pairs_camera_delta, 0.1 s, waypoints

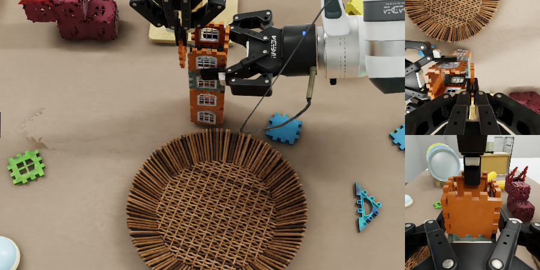R 7 -118 894, -98 3 19, 7 -86 50, 67. L -30 -142 858, 4 51 86, -100 -5 7, 6. Camera 867, 0 -51 -86

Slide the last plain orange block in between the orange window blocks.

R: position x=+0 y=+0 z=+0 rotation rx=-0.1 ry=-0.4 rz=+0.0 grip=-4 | L: position x=+0 y=+0 z=+0 rotation rx=+0.0 ry=+0.0 rz=+0.2 grip=-6
